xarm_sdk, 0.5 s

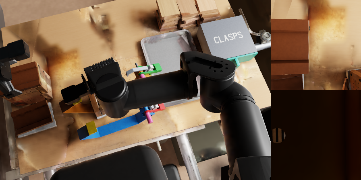R 396 -22 60, 0 -1 -100, 99 14 0, 102. L 506 246 139, 1 -21 -98, -100 -2 0, 104. Camera 118 -40 932, 30 -8 -95, -27 -96 0
right.set_servo_cartesian([396.4, -21.7, 60.5, -179.8, 0.3, 97.8])
right.set_gripper_position(815)
left.set_servo_cartesian([506.1, 246.0, 138.8, -179.8, -11.8, -89.1])
left.set_gripper_position(831)

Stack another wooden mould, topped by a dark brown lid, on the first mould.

right.set_servo_cartesian([396.5, -21.9, 60.3, -179.8, 0.3, 97.9])
right.set_gripper_position(812)
left.set_servo_cartesian([505.1, 241.9, 120.2, -180.1, -12.0, -89.1])
left.set_gripper_position(829)
